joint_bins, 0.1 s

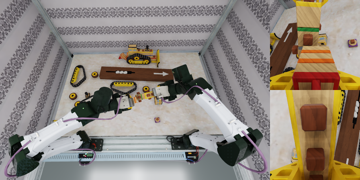R joints 23 69 65 -55 -22 -80, 243 -132 207, 29 53 -80, 87 21 45, 31. L joints -46 55 43 -17 13 34, 186 34 216, 38 -78 -50, -90 -19 -38, 31. Camera -102 2 848, 49 1 -87, -1 -100 -1

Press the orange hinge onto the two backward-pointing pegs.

128 128 128 128 128 128 0 128 128 128 128 128 128 1
